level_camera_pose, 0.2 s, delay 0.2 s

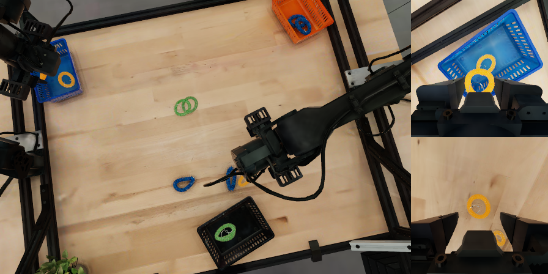R 149 669 72, 1 100 -1, 45 -1 -89, 66. L -406 622 262, -1 100 0, 27 0 96, 40. Camera 714, -1 99 16, 100 1 0
R537667268501600499545499411066 L399656316499600500527500596040

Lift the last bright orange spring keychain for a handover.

R537673268501600499544499410067 L399657316499600500527500596000
